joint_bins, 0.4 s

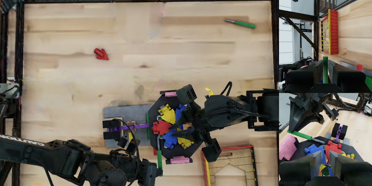R joints 1 76 48 -8 -17 164, -59 -70 195, -31 76 -57, 91 41 5, 13. L joints -21 103 64 9 -7 -102, -169 -28 170, -20 -85 -49, -3 51 -86, 10. Camera 3 -4 870, 5 3 -100, 0 -100 -3

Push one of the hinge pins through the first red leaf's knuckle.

128 129 125 132 129 129 40 128 127 126 128 126 127 0
